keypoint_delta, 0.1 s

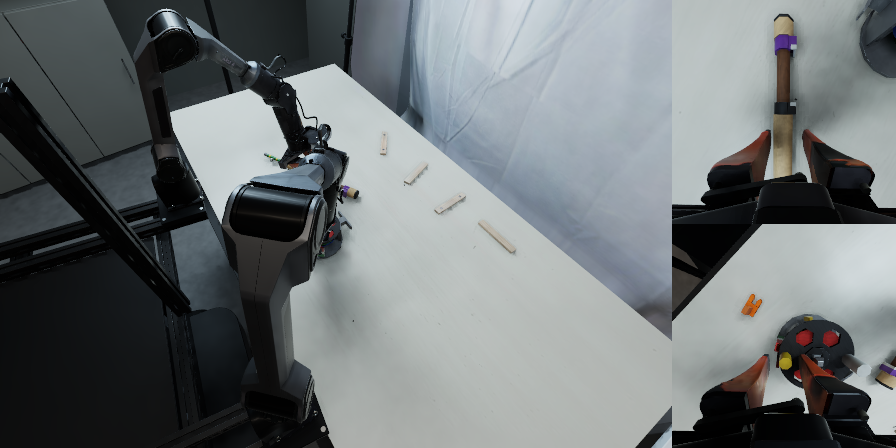R -40 611 436, -14 99 1, 17 2 99, 34. L -73 654 696, 26 95 -17, -51 -1 -86, 38. Camera 688, 1 79 61, 100 -1 0

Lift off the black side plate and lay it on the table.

R502503499498501506498500497 L504489501502500497507498505
